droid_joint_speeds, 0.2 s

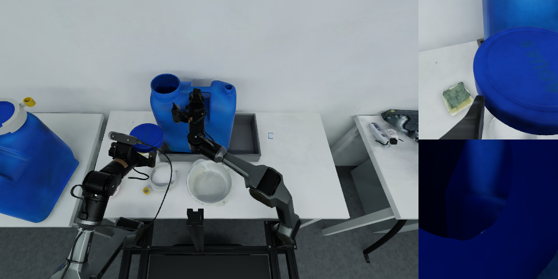R joints 56 117 -110 -92 54 1, 454 56 365, 100 2 -2, 2 0 100, 16. L joints -14 44 -60 -1 56 1, 230 242 328, 79 -19 -58, -25 -97 -3, 99. Camera -129 21 996, 51 -2 -86, 0 -100 2

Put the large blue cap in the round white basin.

[0.00, 0.00, 0.00, 0.00, 0.00, 0.00, 0.99, -0.51, 0.05, 0.77, 0.10, -0.41, -0.13, 0.20]
